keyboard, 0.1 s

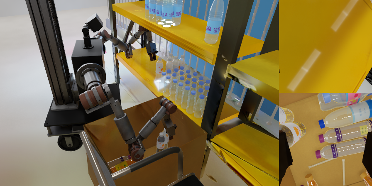R 201 1011 986, 20 98 3, 23 -1 -97, 55. L 126 814 1738, 19 89 -41, -39 -31 -86, 72. Camera 1332, 0 56 83, 100 0 0

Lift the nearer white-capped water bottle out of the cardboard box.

R> a2 f1 w4 x1 L> d1 r2 s3 k1 e1 l1
